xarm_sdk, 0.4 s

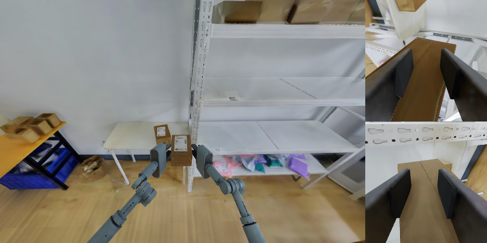R 681 -75 279, 90 35 -28, -29 -1 -96, 37. L 677 73 284, 88 -31 -36, 38 0 92, 38. Base. Camera 168 -1 883, 80 -1 -61, 0 -100 1
right.set_servo_cartesian([680.8, -75.4, 279.0, -106.3, 5.2, -70.4])
right.set_gripper_position(358)
left.set_servo_cartesian([676.8, 73.1, 284.0, 111.5, 7.0, 73.1])
left.set_gripper_position(365)
base.move(0.0, 0.0, 0.0)

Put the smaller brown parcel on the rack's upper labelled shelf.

right.set_servo_cartesian([680.8, -75.3, 279.1, -106.3, 5.1, -70.4])
right.set_gripper_position(347)
left.set_servo_cartesian([676.9, 73.0, 284.0, 111.5, 7.1, 73.1])
left.set_gripper_position(346)
base.move(-9.5, -17.2, -0.6)
